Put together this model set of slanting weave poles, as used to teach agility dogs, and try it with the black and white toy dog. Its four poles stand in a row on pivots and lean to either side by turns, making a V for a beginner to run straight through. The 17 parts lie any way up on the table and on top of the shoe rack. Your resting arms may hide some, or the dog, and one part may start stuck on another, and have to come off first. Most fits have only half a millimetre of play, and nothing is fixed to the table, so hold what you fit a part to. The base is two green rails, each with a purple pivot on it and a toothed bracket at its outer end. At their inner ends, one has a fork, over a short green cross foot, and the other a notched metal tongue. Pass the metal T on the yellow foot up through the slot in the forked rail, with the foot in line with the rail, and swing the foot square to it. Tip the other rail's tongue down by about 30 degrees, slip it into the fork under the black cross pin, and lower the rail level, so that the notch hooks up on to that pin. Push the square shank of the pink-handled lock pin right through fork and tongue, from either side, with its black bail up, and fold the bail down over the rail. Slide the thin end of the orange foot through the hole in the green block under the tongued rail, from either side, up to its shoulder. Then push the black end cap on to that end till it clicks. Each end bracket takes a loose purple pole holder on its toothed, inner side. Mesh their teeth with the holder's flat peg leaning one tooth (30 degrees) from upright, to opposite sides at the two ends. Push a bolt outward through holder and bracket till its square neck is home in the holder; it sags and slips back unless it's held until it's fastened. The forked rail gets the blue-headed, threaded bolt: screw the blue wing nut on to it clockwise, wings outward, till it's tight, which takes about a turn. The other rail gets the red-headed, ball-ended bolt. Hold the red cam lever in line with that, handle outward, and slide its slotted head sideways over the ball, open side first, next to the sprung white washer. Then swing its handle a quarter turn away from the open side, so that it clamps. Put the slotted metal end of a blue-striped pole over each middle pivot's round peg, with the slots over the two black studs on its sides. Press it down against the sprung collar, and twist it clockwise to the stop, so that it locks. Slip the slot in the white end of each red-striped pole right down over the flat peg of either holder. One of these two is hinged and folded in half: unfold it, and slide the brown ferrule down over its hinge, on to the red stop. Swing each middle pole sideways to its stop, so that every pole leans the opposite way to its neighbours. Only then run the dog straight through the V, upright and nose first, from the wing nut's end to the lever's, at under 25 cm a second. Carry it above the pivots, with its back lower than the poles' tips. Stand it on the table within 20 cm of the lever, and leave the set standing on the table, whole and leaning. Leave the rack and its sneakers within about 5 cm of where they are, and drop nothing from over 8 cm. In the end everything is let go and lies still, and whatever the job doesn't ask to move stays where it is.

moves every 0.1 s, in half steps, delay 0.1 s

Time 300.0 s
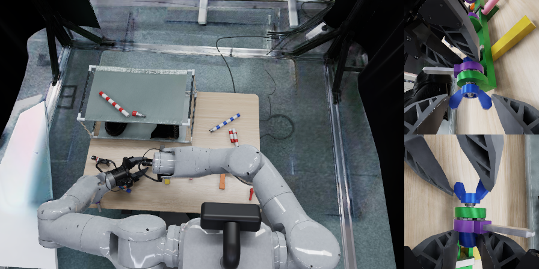C568 R449815342473592529508473596021e532715310 L438815342576537554495586448047e395719269

hold
hold
hold
hold
